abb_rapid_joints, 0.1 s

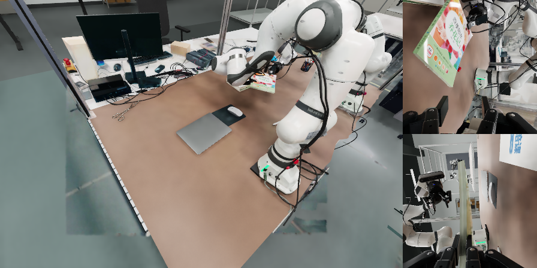R joints -6 48 27 -107 79 108 -57, 490 -87 149, -23 97 -2, -4 -3 -100, 13. L joints -14 9 7 -131 -70 98 50, 419 233 262, -28 -90 -33, -10 -32 94, 51. Camera -49 1145 767, 46 -47 -76, -63 -77 9
T_ROB_R: MoveAbsJ [-6.2,47.6,26.7,-107.0,79.5,108.1,-57.1], vmax, fine, tool0;
T_ROB_R: g_MoveTo 12.7;
T_ROB_L: MoveAbsJ [-14.1,8.6,7.0,-131.0,-69.9,97.7,49.9], vmax, fine, tool0;
T_ROB_L: g_MoveTo 51.0;

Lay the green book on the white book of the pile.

T_ROB_R: MoveAbsJ [-7.6,43.6,27.6,-112.3,88.4,115.0,-62.2], vmax, fine, tool0;
T_ROB_R: g_MoveTo 0.0;
T_ROB_L: MoveAbsJ [-13.9,2.8,7.8,-135.4,-65.7,101.8,48.0], vmax, fine, tool0;
T_ROB_L: g_MoveTo 50.6;
